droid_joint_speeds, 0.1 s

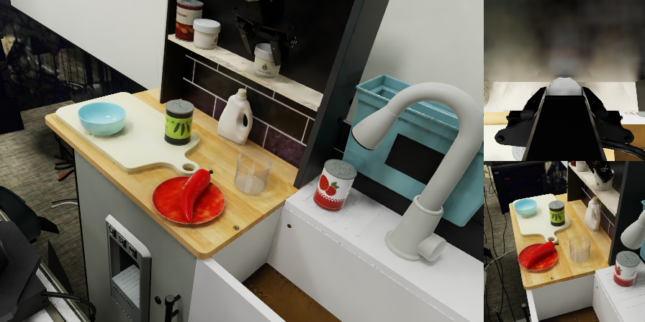R joints -2 11 -2 2 46 -3, 430 -10 172, 53 0 -85, 0 -100 1, 44. Camera -10 -318 331, 68 48 -56, 66 -74 16

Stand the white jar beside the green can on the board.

[-0.02, -0.32, 0.19, 0.01, 0.11, -0.01, 0.43]
